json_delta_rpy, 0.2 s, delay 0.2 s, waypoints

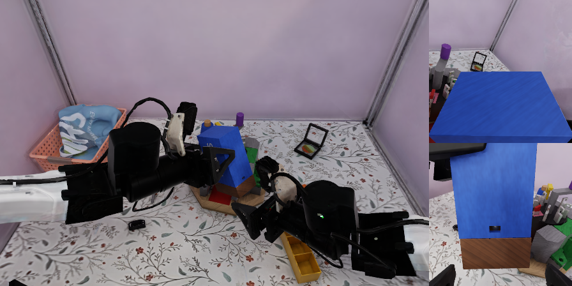R 201 -55 217, 70 66 -27, 69 -72 1, 84. L 245 14 295, 62 -76 -19, -64 -63 44, 71. Camera -171 12 679, 76 2 -65, 2 -100 0

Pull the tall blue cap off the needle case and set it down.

{"right": {"position": {"x": 13.6, "y": 17.8, "z": 12.3}, "rotation": {"roll": 1.9, "pitch": -1.6, "yaw": 0.5}, "grip": 0.90}, "left": {"position": {"x": -0.4, "y": -0.2, "z": 0.3}, "rotation": {"roll": -0.2, "pitch": 0.2, "yaw": -0.2}, "grip": 0.32}}
